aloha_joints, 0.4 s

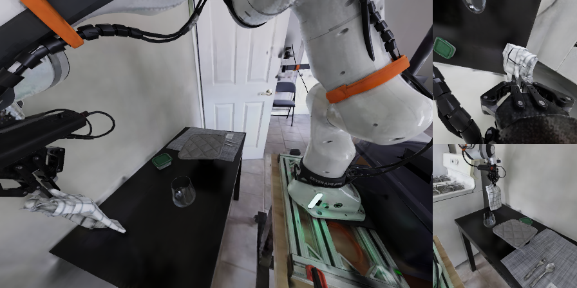R joints 19 32 12 -85 -14 122 24, 651 342 237, 13 1 -99, -19 98 -2, 9. Camera 208 417 481, 28 -79 -54, -95 -31 -4
[0.335, 0.554, 0.214, -1.478, -0.236, 2.128, 0.426, 0.11]

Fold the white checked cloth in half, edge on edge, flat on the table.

[0.325, 0.545, 0.213, -1.502, -0.236, 2.151, 0.419, 0.00]
